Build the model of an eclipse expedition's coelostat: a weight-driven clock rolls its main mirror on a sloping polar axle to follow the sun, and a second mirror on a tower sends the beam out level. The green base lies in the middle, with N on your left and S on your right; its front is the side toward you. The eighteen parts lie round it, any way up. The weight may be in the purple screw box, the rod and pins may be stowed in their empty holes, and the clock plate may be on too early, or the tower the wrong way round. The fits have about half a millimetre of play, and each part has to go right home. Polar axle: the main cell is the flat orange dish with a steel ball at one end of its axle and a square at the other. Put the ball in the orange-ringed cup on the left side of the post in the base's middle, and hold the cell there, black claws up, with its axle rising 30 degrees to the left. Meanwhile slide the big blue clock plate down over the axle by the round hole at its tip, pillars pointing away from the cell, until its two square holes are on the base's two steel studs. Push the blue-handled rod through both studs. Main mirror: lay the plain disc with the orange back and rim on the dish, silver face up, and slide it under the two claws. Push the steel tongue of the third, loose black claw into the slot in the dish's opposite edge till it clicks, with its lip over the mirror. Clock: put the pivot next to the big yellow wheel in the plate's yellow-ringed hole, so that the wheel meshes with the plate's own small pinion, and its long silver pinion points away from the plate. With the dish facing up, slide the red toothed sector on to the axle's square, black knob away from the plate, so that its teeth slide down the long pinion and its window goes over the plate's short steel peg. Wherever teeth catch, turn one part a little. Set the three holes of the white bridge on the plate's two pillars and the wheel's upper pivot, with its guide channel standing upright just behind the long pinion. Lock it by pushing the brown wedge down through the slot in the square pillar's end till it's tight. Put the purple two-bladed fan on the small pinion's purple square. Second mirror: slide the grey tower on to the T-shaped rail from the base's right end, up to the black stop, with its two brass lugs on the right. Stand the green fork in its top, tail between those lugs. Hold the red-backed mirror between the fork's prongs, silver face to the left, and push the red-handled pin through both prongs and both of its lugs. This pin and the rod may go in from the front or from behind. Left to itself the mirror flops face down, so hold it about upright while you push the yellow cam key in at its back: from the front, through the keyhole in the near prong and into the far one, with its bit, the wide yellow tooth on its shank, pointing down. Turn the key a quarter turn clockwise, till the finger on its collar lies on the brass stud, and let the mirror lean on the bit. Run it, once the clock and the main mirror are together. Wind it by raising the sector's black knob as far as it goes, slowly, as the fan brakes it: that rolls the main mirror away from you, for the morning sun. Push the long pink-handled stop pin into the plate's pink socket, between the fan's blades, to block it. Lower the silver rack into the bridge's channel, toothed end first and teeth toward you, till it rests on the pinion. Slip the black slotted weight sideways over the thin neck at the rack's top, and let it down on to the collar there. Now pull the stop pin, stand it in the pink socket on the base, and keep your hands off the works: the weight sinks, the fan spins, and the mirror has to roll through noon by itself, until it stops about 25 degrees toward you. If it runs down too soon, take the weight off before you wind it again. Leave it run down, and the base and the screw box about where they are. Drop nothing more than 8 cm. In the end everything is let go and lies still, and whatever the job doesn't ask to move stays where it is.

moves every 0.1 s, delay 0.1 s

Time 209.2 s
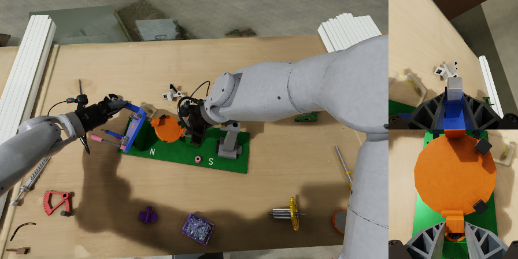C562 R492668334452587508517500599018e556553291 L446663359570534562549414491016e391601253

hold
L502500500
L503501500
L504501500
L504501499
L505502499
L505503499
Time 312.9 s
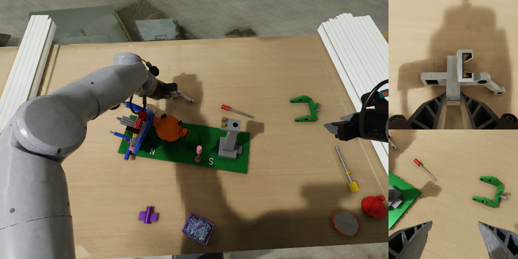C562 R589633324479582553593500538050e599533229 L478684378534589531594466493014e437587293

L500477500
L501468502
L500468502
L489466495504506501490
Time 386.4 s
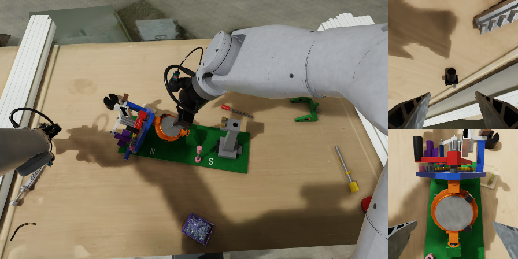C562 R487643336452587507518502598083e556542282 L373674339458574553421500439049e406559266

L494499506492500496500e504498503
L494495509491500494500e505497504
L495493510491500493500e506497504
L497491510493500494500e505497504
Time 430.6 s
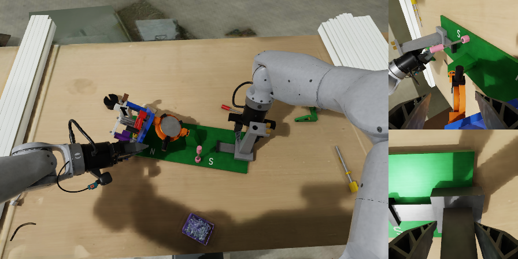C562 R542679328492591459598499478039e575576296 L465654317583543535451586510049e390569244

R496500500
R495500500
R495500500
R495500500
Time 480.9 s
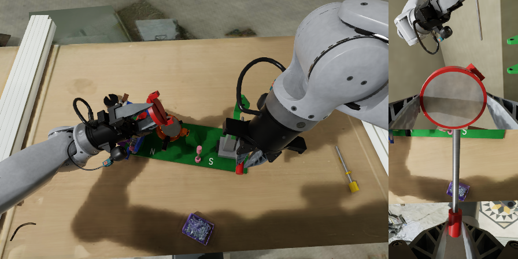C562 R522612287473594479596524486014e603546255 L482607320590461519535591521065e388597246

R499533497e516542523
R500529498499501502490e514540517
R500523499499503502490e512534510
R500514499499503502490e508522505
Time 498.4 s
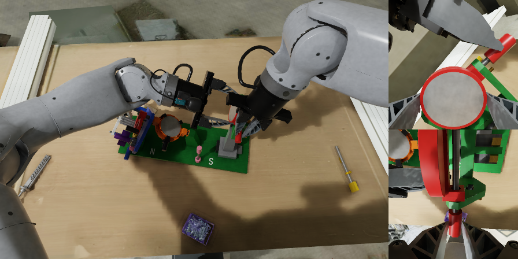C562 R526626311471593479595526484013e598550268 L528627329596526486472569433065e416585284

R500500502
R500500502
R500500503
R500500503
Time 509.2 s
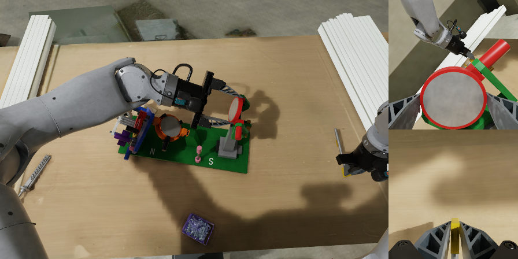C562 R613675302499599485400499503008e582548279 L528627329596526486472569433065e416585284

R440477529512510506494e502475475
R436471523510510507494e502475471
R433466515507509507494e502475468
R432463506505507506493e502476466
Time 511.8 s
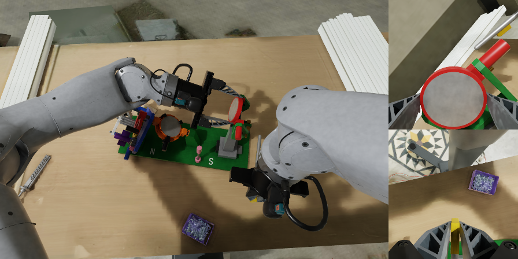C562 R529631273491598482402494520008e569520235 L528627329596526486472569433065e416585284

R478507479494496496493e466497506
R492504491497498497493e484499504
R499502498
hold
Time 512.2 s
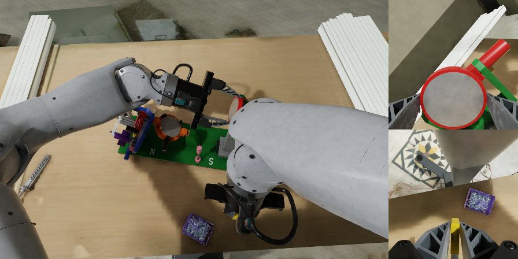C562 R521633267496597475401500516008e557518237 L528627329596526486472569433065e416585284

hold
hold
R500500510e500501508
R503500529e500504522
R506500535e499505525
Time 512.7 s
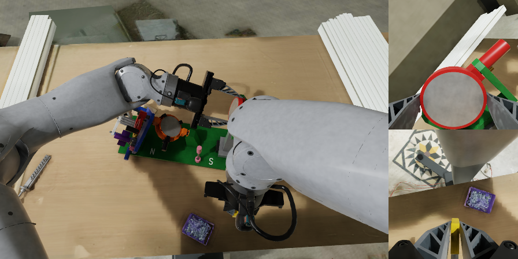C562 R522633270497597475401501516008e557519239 L528627329596526486472569433065e416585284

R504501519e500503514
R501501505
hold
hold
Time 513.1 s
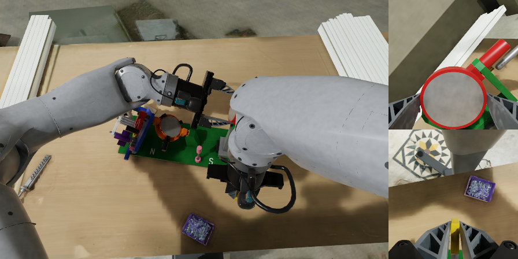C562 R523634276497597475401501516008e557520245 L528627329596526486472569433065e416585284

hold
R500500501
R501499502499500501493
Re510502507
Re510502505
hold
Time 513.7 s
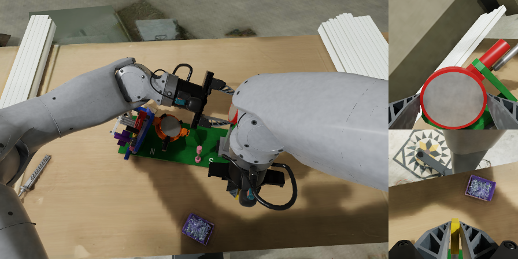C562 R523633277496596474401501516008e558520246 L528627329596526486472569433065e416585284

hold
hold
R500500501
R500500503
R500500503
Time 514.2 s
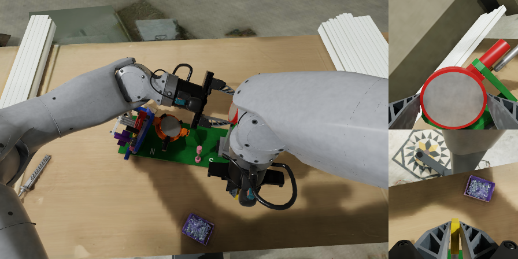C562 R523633277496596474401500516008e560520247 L528627329596526486472569433065e416585284

R500500502e512503508
R501500502e514504509
R499500502
R500500503
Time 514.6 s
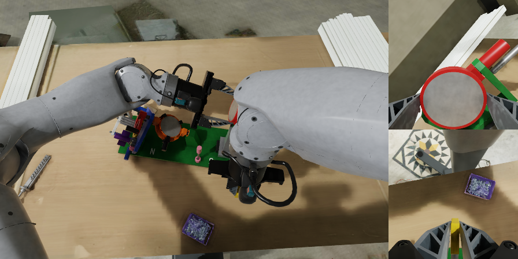C562 R523633278496596474401500516008e562521249 L528627329596526486472569433065e416585284

R500500503
R500500504
R501500503e508504507
R501500503e510504507
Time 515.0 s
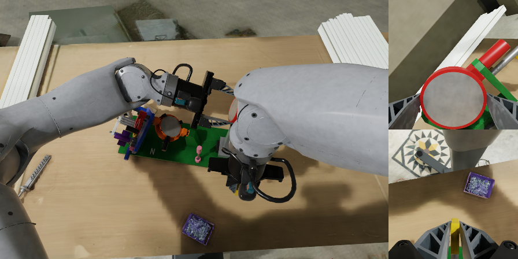C562 R524633280496597474401500516008e563522250 L528627329596526486472569433065e416585284

R499500502
R500500503
R500500503
R500500503
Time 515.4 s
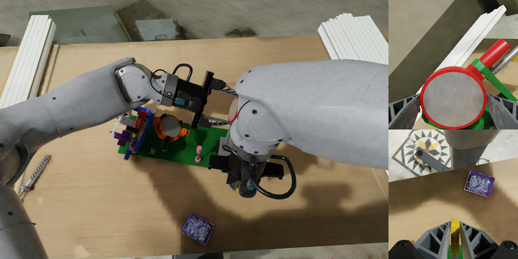C562 R524633281496596474401500516008e565523252 L528627329596526486472569433065e416585284

R501500503
R501500504e507504506
R501500504e508504507
R499500503
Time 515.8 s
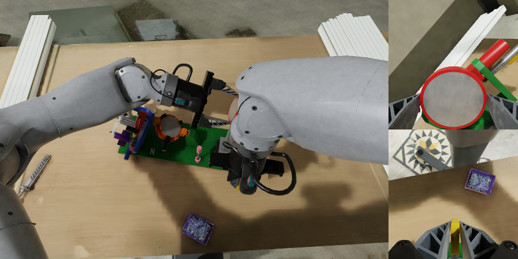C562 R524633282496597474401500516008e566523253 L528627329596526486472569433065e416585284

R500500503
R500500503
R501500503
R501500503
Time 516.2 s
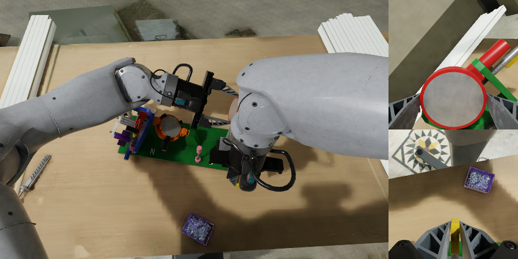C562 R524633283496596474401500516008e567524255 L528627329596526486472569433065e416585284

R501500503
R501500504e506504505
R501500504e506504506
R499500503
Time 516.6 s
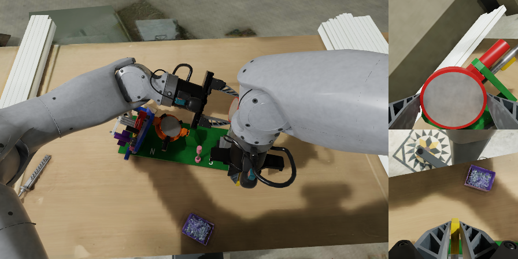C562 R525633285496596474401500516008e568525256 L528627329596526486472569433065e416585284

R500500503
R500500503
R500500503
R501500503
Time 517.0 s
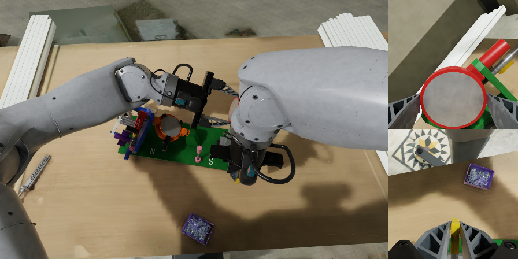C562 R524633286496596474401500516008e569525257 L528627329596526486472569433065e416585284

R501500503
R501500504
R501500504e506504505
R501500504e506504506
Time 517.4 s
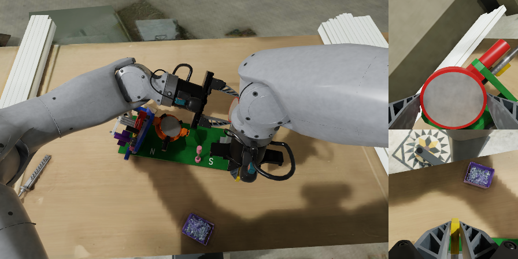C562 R525633287496596474401500516008e569526258 L528627329596526486472569433065e416585284

R499500503
R500500503
R500500503
R501500503
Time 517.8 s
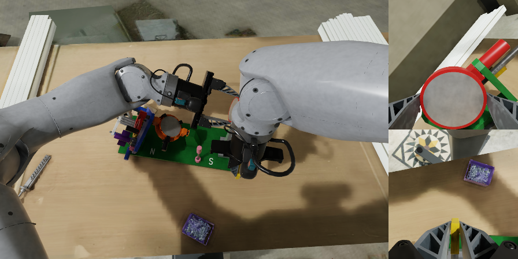C562 R525633289496596474401500516008e570527259 L528627329596526486472569433065e416585284

R501500503
R501500503
R501500504
R501500504e505504505
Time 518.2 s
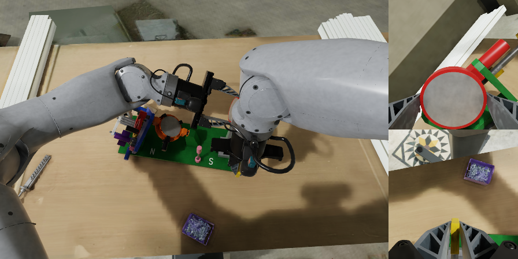C562 R525633290496596474401500516008e570527260 L528627329596526486472569433065e416585284

R501501504e506504505
R499500503
R500500503
R500500503
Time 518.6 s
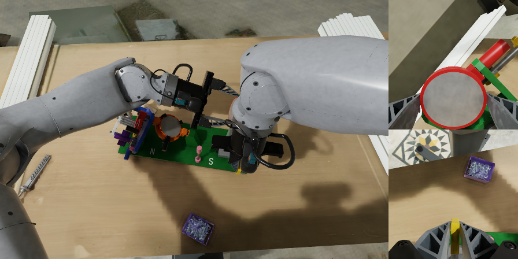C562 R525633292496596474401500516008e571528261 L528627329596526486472569433065e416585284

R500500503
R501500503
R501500503
R501500504
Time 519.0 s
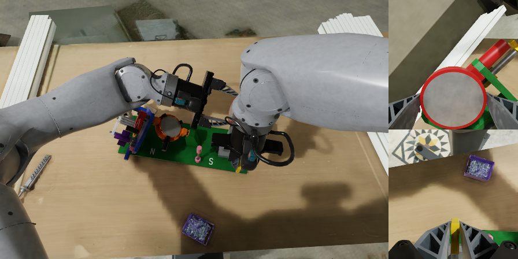C562 R526633293496596474401500516008e572529262 L528627329596526486472569433065e416585284

R501500504e505504505
R501500504e506505505
R499500503
R500500503
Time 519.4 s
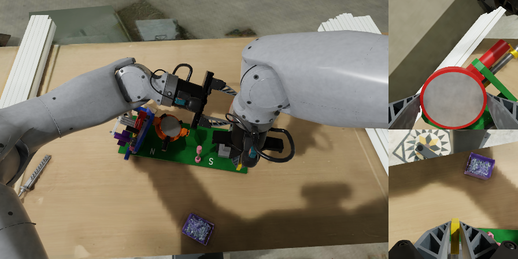C562 R526633294496596474401500516008e573530263 L528627329596526486472569433065e416585284

R500500503
R500500503
R501500503
R501500503
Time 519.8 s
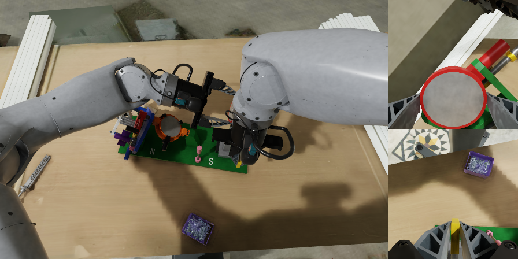C562 R526633295496596474401500516008e573530264 L528627329596526486472569433065e416585284

R501500504
R501500504e504504505
R500500504e505505505
R499500503
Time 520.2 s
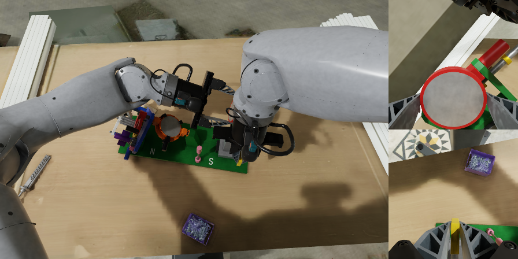C562 R526633297496596474401500516008e573531265 L528627329596526486472569433065e416585284

R500500503
R501500503
R501500504
R500500504
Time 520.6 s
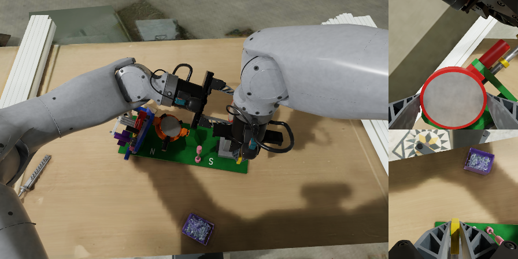C562 R526633298496596474401500516008e574532266 L528627329596526486472569433065e416585284

R500500503
R501500503
R501500504e504504504
R501500504e505505505
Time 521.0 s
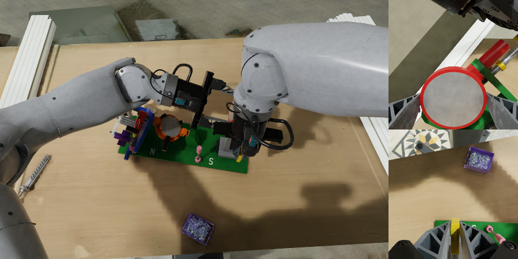C562 R527633299496596474401500516008e574533267 L528627329596526486472569433065e416585284

R499500503
R500500503
R500500503
R500500503
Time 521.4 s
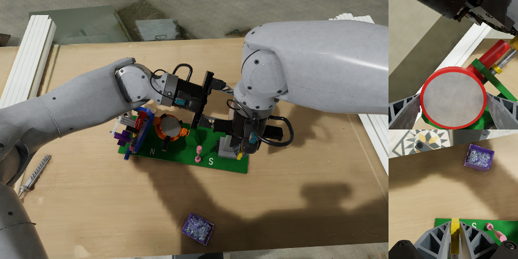C562 R527633301496596474401500516008e575534268 L528627329596526486472569433065e416585284

R501500504
R501500504
R500500503
R500500502e504505504
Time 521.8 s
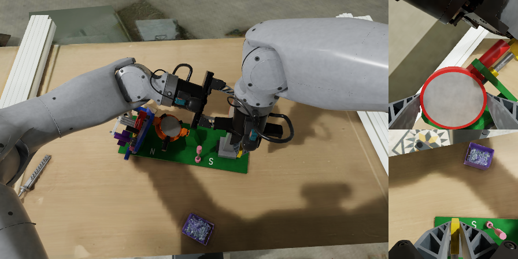C562 R527633302496596474401500516008e575534269 L528627329596526486472569433065e416585284

Re505504503
hold
hold
hold
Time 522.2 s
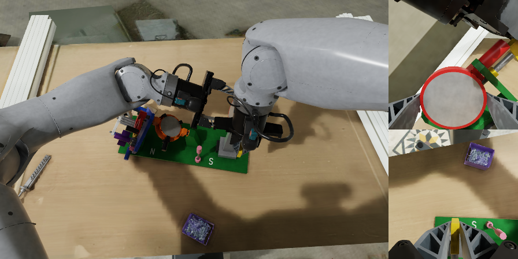C562 R527633302496596474401500516008e577536269 L528627330596526486472569433065e416585284

R500500501501500506493
R499500500502500511493
R499499499502501514493
R500499499502501514493
R500499499502501514493
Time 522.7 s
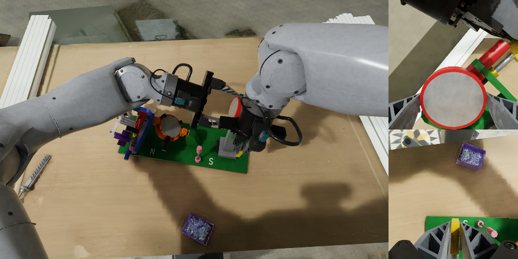C562 R527634302482596476402486515008e585539267 L528627330596526486472569433065e416585284

R499498499501501514493
R499498499501501514493e536525491
R500499500502501515493e536528490
R499499500502501515494
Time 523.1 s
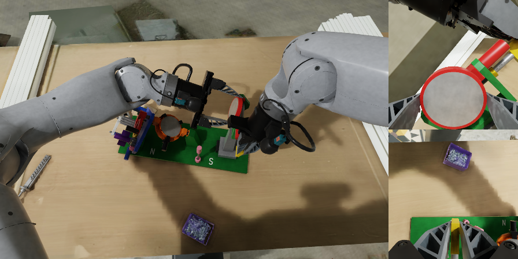C562 R527633302465591479407467515008e598546264 L528627330596526486472569433065e416585284

R499499500502501515494
R499499500502501514493
R499499500501501514493
R500499500501501515494e524533488
